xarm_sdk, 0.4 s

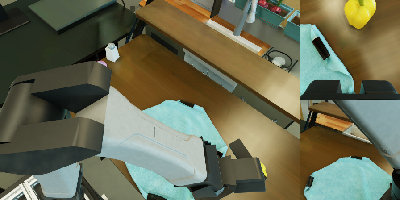R 240 -208 19, 35 -11 -93, -32 -95 -1, 6. Camera 68 -212 619, 37 41 -83, 74 -67 0
arm.set_servo_cartesian([239.6, -208.2, 18.7, -179.6, -21.4, -19.0])
arm.set_gripper_position(64)

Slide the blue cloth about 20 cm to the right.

arm.set_servo_cartesian([245.1, -230.5, 22.4, -180.1, -22.1, -18.4])
arm.set_gripper_position(0)
